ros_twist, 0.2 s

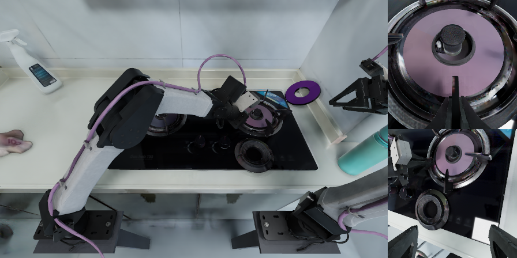R 258 -412 226, 41 45 -79, 17 -89 -42, 65. L 374 -213 37, 35 -66 -67, -88 -47 1, 5. Camera -63 -15 544, 60 0 -80, 0 -100 0

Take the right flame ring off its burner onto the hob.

right_twist: {linear: {x: 0.000, y: 0.000, z: 0.000}, angular: {x: 0.00, y: 0.00, z: 0.00}}
right_gripper: {position: 0.066}
left_twist: {linear: {x: -0.010, y: -0.006, z: 0.000}, angular: {x: 0.00, y: 0.00, z: 0.00}}
left_gripper: {position: 0.000}
